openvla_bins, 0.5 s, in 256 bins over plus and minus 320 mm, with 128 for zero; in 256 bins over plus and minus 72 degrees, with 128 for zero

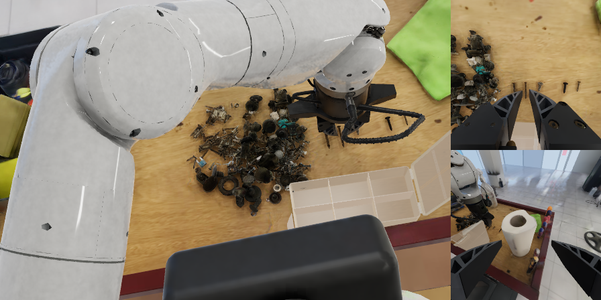R 453 -60 650, -31 -39 87, 84 -53 7, 89. L 178 -32 915, 16 40 90, 98 -19 -9, 22. Camera 869, -16 -40 -90

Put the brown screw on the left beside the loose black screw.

128 128 128 128 128 128 253 127 124 120 128 128 128 65
